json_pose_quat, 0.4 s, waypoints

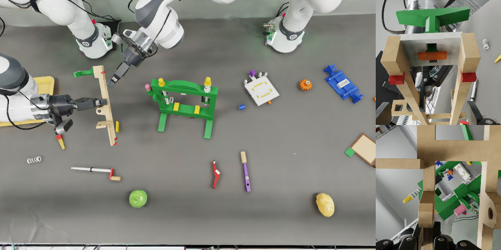R 478 -300 317, -19 96 -21, -55 -28 -79, 13. L 415 -281 322, 70 -66 -26, -55 -28 -79, 85. Camera 827 39 1061, -32 -4 -95, 0 100 -4
{"right": {"position": [0.478, -0.300, 0.317], "rotation": [0.575, -0.759, 0.172, 0.253], "gripper": 0.013}, "left": {"position": [0.415, -0.281, 0.322], "rotation": [0.060, -0.522, 0.597, -0.606], "gripper": 0.085}}

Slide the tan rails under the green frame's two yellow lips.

{"right": {"position": [0.478, -0.299, 0.318], "rotation": [0.575, -0.759, 0.171, 0.252], "gripper": 0.000}, "left": {"position": [0.430, -0.303, 0.311], "rotation": [0.053, -0.532, 0.593, -0.602]}}
